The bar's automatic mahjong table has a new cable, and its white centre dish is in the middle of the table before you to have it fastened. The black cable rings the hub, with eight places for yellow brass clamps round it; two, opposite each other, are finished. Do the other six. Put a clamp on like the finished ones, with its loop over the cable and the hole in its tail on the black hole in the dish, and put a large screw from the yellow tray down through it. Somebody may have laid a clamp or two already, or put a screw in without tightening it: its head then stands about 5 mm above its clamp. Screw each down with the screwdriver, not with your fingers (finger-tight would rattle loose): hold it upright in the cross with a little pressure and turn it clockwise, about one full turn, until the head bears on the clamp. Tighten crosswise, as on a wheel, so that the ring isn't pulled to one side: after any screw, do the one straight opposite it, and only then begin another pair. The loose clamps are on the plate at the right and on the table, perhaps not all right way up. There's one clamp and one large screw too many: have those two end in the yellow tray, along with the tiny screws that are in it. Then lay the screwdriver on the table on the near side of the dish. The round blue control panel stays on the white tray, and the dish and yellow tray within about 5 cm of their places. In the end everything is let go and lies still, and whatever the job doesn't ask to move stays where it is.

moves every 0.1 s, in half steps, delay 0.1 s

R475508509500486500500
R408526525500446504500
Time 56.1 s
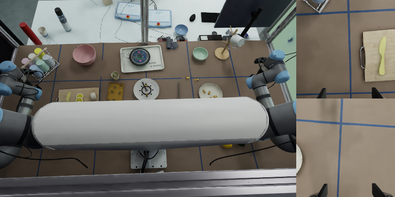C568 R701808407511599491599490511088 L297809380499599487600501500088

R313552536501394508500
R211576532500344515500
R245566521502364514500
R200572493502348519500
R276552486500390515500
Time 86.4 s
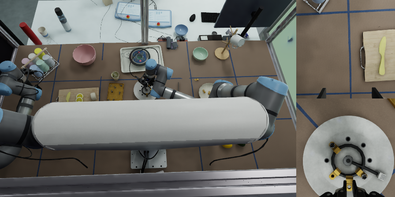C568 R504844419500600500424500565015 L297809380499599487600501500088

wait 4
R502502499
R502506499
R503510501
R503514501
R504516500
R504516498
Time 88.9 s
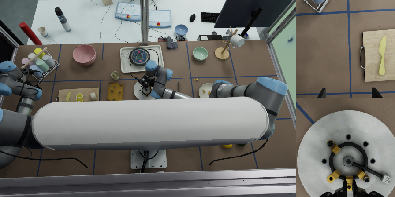C568 R505849419500600500424500565015 L297809380499599487600501500088

hold
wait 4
R500500500500502500514
R500500500500502500509
R500500500500502500509
R500500500500500500508
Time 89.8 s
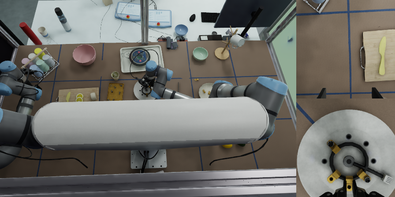C568 R505849419500600500424500565016 L297809380499599487600501500088

R500500500500500500507
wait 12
R500498500
hold
R500470500
R500444500
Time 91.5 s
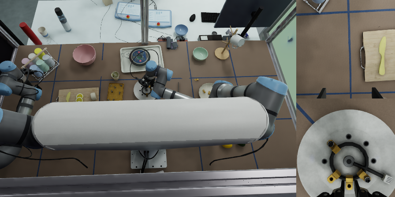C568 R505849419500600500424500565023 L297809380499599487600501500088

R515410494500516500500
R531386491500532500500
R563372479500544500500
R589364468501548502500
R578394473501538502500
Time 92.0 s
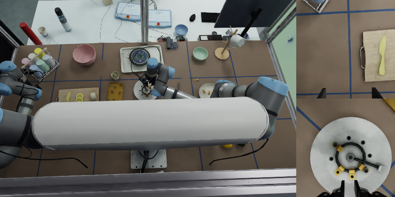C568 R509835417501600500433501574023 L297809380499599487600501500088

R558424479501526502500
R534456487500516500500
R517476495500508500500
R508488499
R504494500
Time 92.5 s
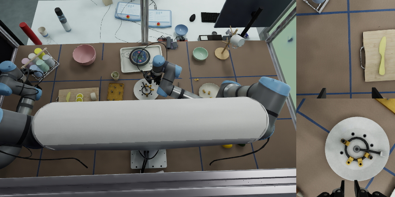C568 R516826414500600500442500581023 L297809380499599487600501500088

R503496501
hold
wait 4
R510510498
R540532491
R587564480
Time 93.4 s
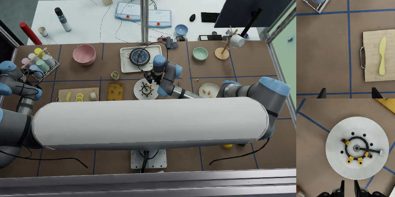C568 R518826414500600500442500582023 L297809380499599487600501500088

R643594462
R697618443
R667598447
R702600432
R727592415
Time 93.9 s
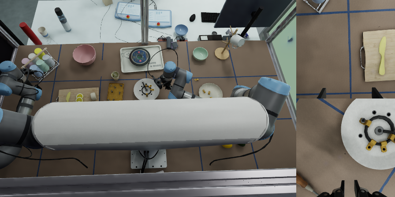C568 R544842407500600500442500582023 L297809380499599487600501500088

R685570428
R710564411
R723548401
R735536389
R686522411
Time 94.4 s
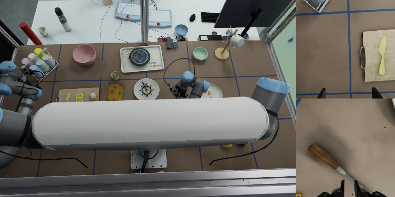C568 R577851394500600500442500582023 L297809380499599487600501500088

R671508412
R643498423
R613494438
R579494455
R546494471
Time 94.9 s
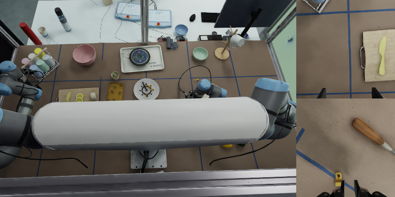C568 R596852384500600500442500582023 L297809380499599487600501500088

R523496483
R509498492
R502500495
R501500497
hold
